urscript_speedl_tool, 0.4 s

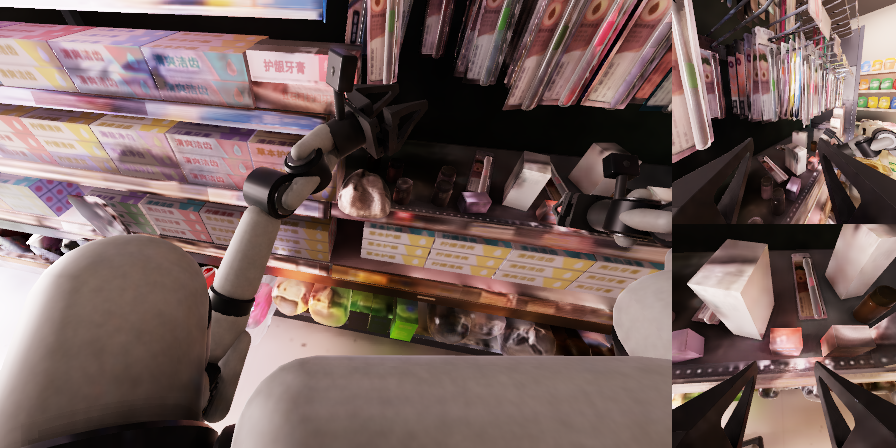R 507 394 420, 20 61 77, 97 -1 -25, 61. L 108 166 430, 85 -32 41, 43 0 -90, 70. Base. Camera 467, 0 72 69, 100 0 0

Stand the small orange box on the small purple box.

speedl(in_tool([-0.034, 0.016, 0.074, -0.03, -0.06, -0.02]), a=5) # right
rq_move(81) # right
speedl(in_tool([0.000, 0.000, 0.000, 0.00, 0.00, 0.00]), a=5) # left
rq_move(56) # left
set_base([0.000, 0.000, 0.000])
